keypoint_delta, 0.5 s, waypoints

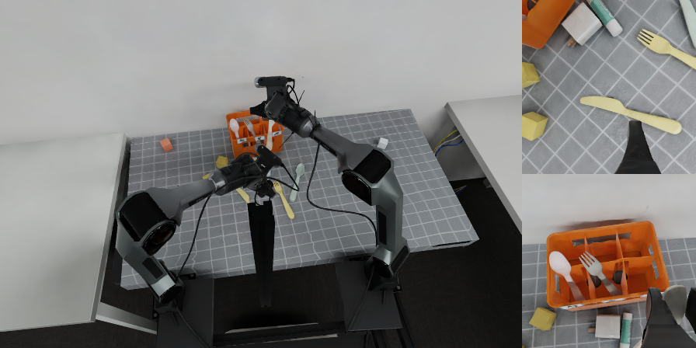R 20 687 669, -9 73 67, 100 4 9, 18. L -23 796 468, 9 92 37, 74 18 -65, 45. Camera 970, -2 85 53, 100 2 0

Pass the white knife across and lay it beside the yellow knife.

R541554489498548411458556393 L516508501492500500500500496
